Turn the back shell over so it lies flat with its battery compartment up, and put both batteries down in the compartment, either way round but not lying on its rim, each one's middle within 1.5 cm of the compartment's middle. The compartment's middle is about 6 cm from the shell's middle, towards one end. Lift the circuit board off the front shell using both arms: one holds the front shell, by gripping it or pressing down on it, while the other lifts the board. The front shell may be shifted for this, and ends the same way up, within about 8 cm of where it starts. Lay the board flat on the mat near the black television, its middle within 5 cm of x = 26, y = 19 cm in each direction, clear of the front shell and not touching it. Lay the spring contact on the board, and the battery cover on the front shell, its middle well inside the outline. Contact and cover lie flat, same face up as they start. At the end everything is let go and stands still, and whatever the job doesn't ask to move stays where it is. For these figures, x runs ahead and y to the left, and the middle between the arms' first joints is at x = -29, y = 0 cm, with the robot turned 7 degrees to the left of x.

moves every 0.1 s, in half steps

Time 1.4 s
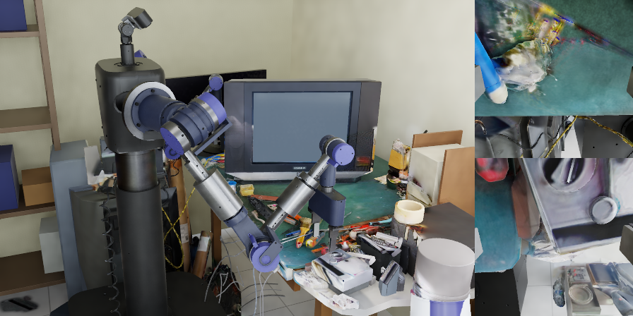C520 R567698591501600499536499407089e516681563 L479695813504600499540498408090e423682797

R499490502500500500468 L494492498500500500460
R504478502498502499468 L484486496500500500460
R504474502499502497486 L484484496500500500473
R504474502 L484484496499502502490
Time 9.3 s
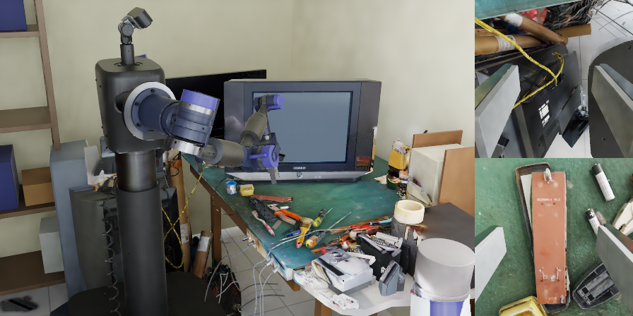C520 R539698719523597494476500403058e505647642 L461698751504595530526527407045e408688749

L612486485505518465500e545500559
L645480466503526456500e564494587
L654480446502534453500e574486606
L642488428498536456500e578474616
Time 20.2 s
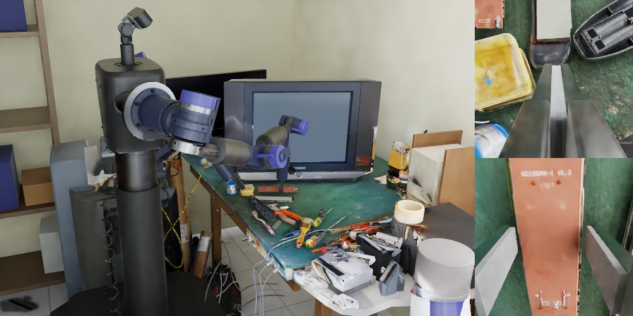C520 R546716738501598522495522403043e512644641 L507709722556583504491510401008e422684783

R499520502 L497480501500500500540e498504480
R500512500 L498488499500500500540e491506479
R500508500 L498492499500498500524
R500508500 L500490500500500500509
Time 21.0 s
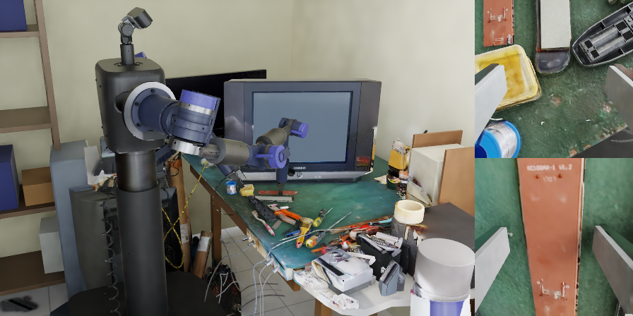C520 R546718739500597522496522403054e512644641 L507703722556583503491510401062e422685779

R499488497 L499496497
R499488497 L501496498
R501494498
R501494498
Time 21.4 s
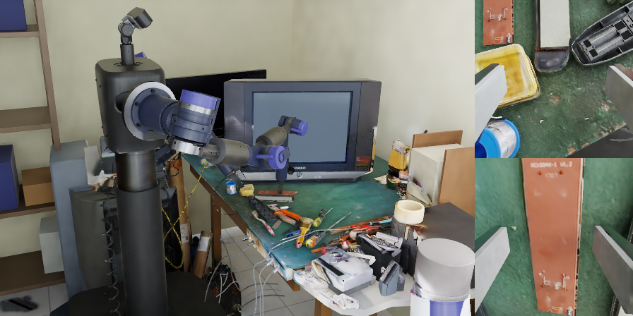C520 R545716739500597523496523403054e512645641 L507703722556583503491510401062e421686777

R501490498 Le488506482
R501490498 Le485508479
R501492498
R500494500
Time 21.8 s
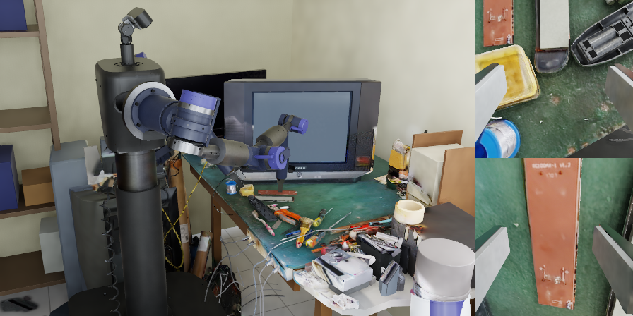C520 R545714738500597522496522403054e512645640 L507702722556583503491510401062e420686775

R501494498
R501494498
R500496500 Le488506482
R500496500 Le488506482
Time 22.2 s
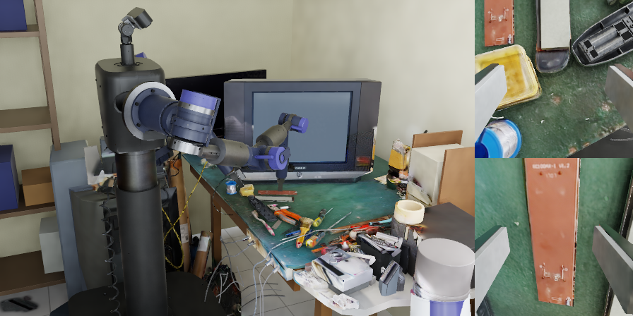C520 R545713738500597522496522403054e512645640 L507702722556583503491510401062e418687774

R501494498
R501494498
hold
R500496500
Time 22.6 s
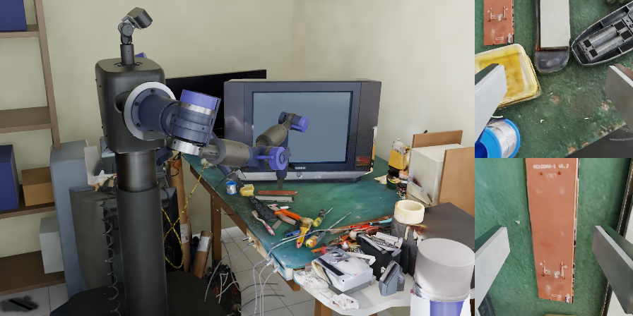C520 R545712738500597522496522403054e513645640 L507703722555583503491510401062e418687773

R500496500
R501496498 Le491504485
R501494498 Le491504485
R500496500
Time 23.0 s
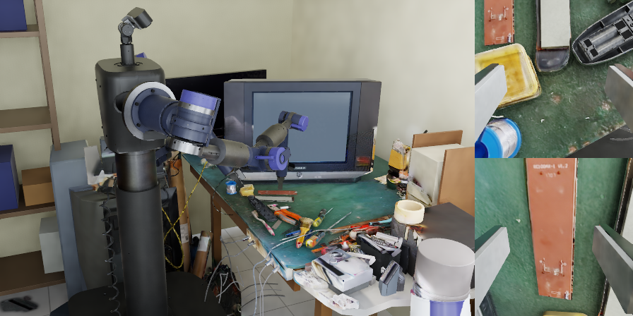C520 R545711737500597522496522403054e513645640 L506703722555583504491510401062e417688772

R500496500
hold
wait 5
R503500499e501502498
R507500494499494497500e501502498
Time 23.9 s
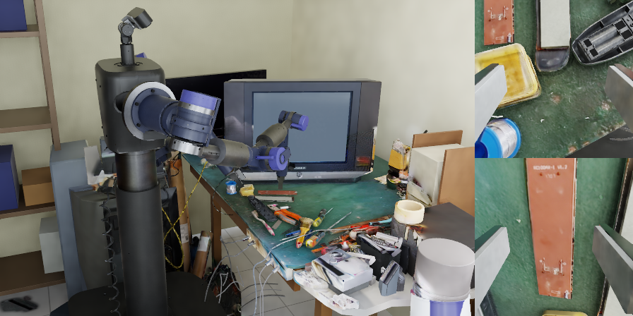C520 R546710737500598522497522403054e513646640 L506703722555583504491510401062e417688772

R513500490500488496500e502502496
R519500484498484495500e504502495
R526500478496480494500e508498497
R532500474496478494500e508498497
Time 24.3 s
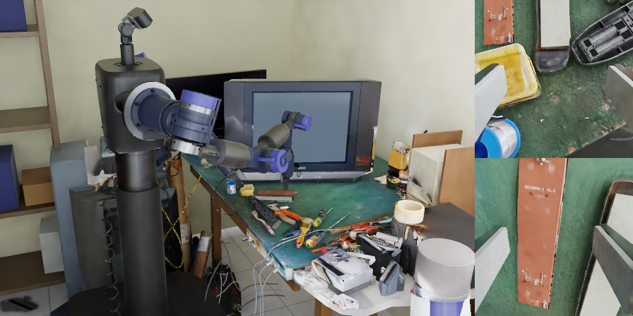C520 R550710733502598520511520403054e514646639 L507703722555583504491510401062e417688772

R535500471494474493500e510498496
R540500466494470493500e511496494
R541498463494468493500e511498494
R543500459491466494500e512498492
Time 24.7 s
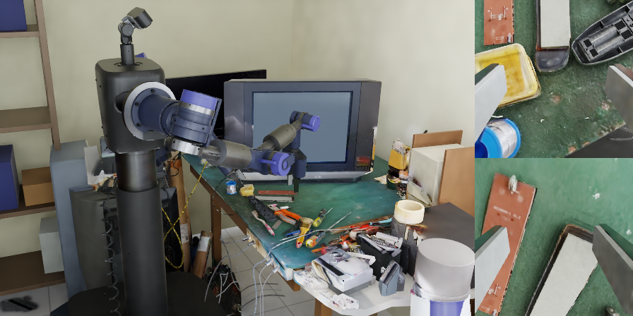C520 R559710726503599516536514408054e516646637 L506703722555583504491510401062e417688772

R544500455491464494500e514498493
R545500454493464495500e513502490
R544500451493464495500e513502490
R542500450491464496500e513500490
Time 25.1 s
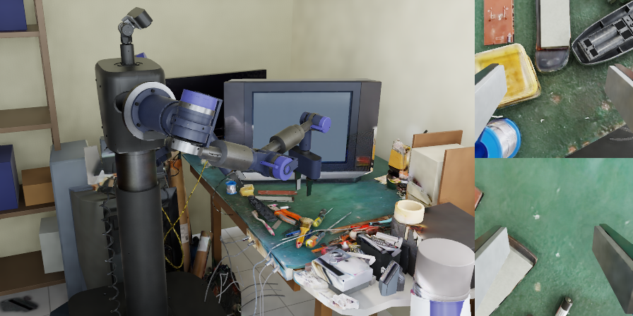C520 R569710715503599511562507422054e519646635 L506703722555583504491510401062e417688772

R540502449491464496500e515498491
R540500449493464497500e513502490
R536502450494466500500e513500490
R532502453493468501500e512498492
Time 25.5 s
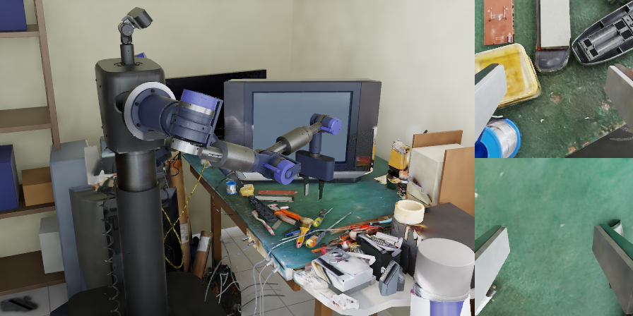C520 R577710705502600506582502442054e521646633 L506703722555583504491510401062e417688772

R530502454493470501500e512496492
R526500459494474500500e510500491
R521502463496478500500e507500492
R517502468497480503500e507498494
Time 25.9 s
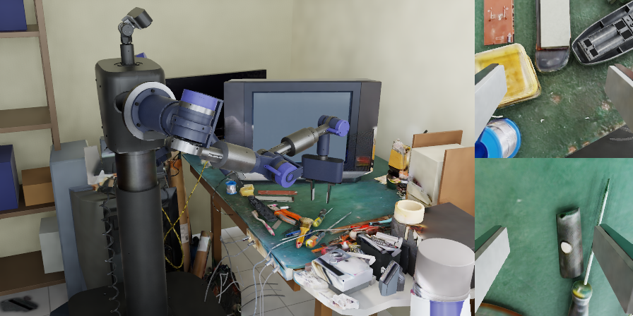C520 R582711697501600502591500458054e523645632 L506703722555583504491510401062e417688772

R513500473497484503500e508498497
R509500482497488501500e506498496
R506502490498494499500e503500497
R503500497e500500500
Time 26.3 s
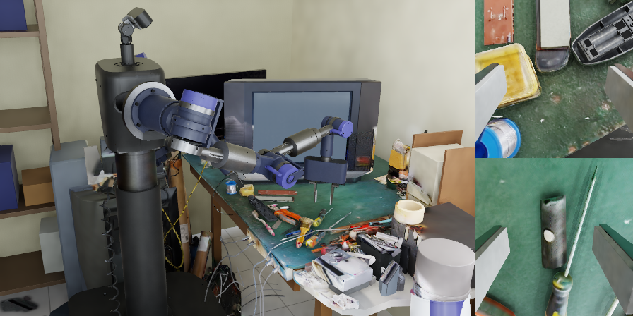C520 R584711693500600501594500466054e524645631 L506703722555583504491510401062e417688772

hold
hold
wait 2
R500504511500500500495
R502508520500500500495
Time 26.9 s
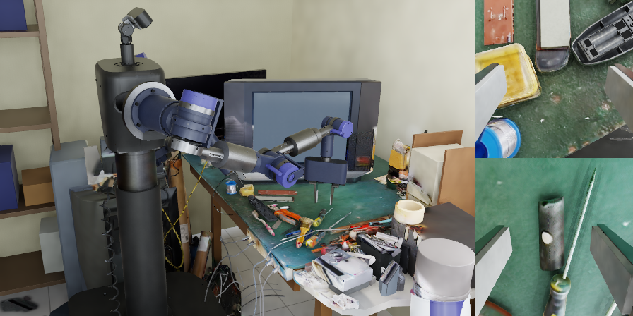C520 R585712694500600500594500467050e525644632 L506703722555583504491510401062e417688772

R505508526500500500493
R504508528500500500493
R502502516500500500493
R502508512500498500493
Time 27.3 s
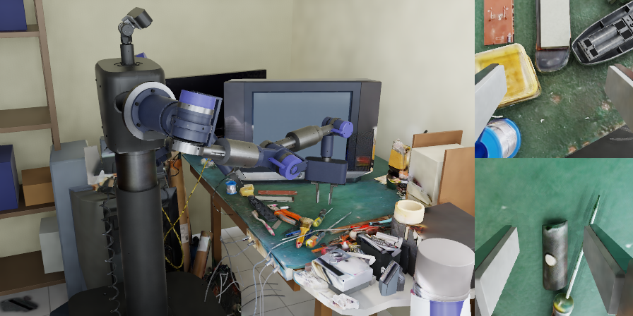C520 R586713698500600500594500467041e527639634 L506703722555583504491510401062e417688772

R501518513500496500493
R500522515500498500493
R502514512500498500495
R502512505
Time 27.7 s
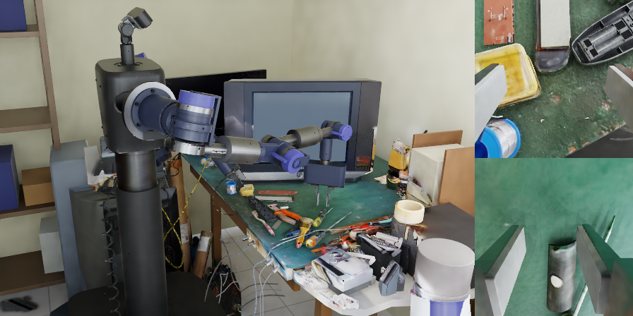C520 R585717701500600500595500469032e528634635 L506703722555583504491510401062e417688772

R501518503
R500514500
R500510500
R497506490
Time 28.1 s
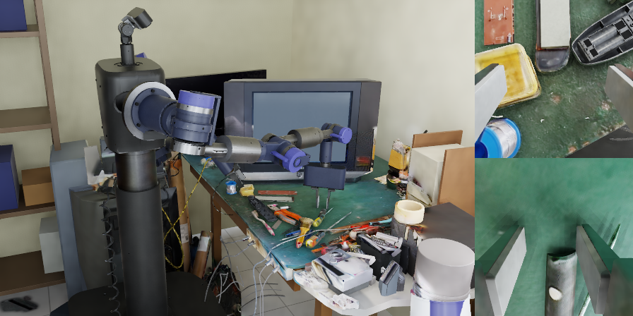C520 R585720701500600500595500469032e529634635 L506703722555583504491510401062e417688772

R495502481
R495504487
R494504489
R493502484
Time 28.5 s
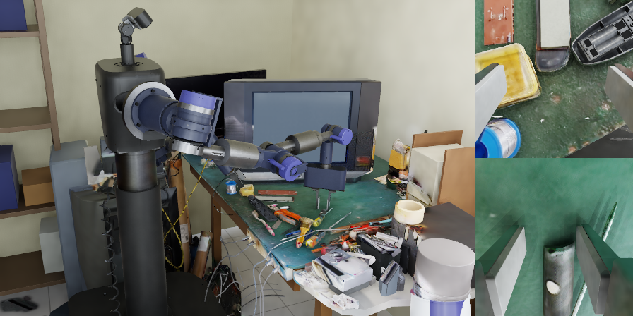C520 R585720697500600500595500468032e526640633 L507703722555583504491510401062e417688772

R492504482
R496502490
R497502497
R498504499
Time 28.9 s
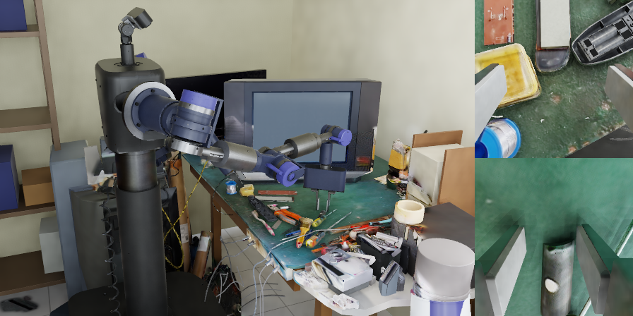C520 R585720696500600500595500468032e525644632 L507703722555583504491510401062e417688772

R500502500500500500495
R500500500500500500495
R498502499500500500493
R498502499500500500493
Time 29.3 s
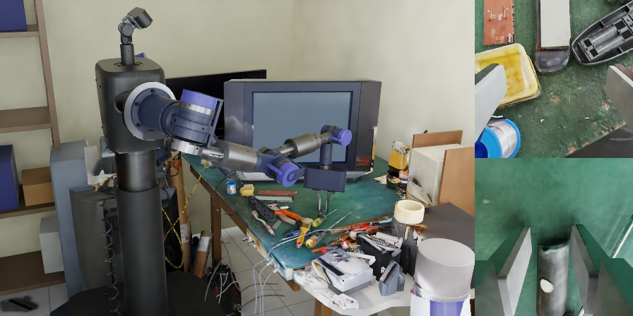C520 R585720696501600501595499468024e525644632 L507703722555583504491510401062e417688772

R497502501499500502493
R497502501499500502493
R498500499500500500493
R498502499500500500493
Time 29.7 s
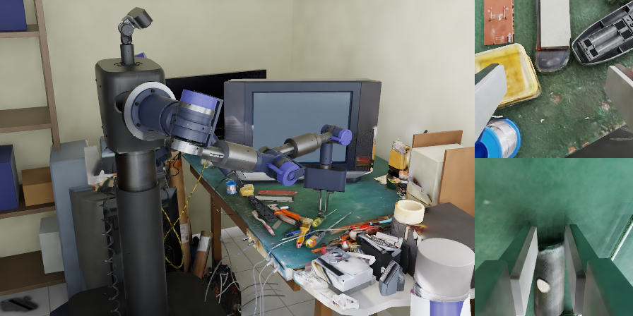C520 R585720696501600500595499468017e525643632 L507703722555583504491510401062e417688772

R498502499500500500493
R498502499500500500493
R498502499499500502494
R498502499499500502495
